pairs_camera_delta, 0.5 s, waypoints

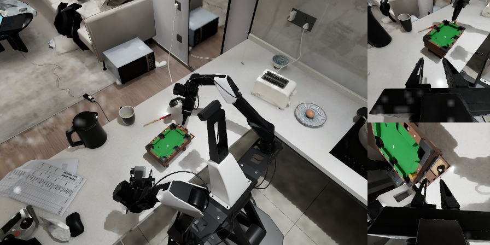R 4 -2 1275, -24 89 38, 8 -37 92, 27. L -168 216 1033, 5 -50 86, 100 3 -4, 42. Camera 1154, 0 -58 -81

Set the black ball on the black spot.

R: position x=-5 y=-1 z=-4 rotation rx=+16.6 ry=-26.9 rz=-15.6 grip=+1 | L: grip=-1
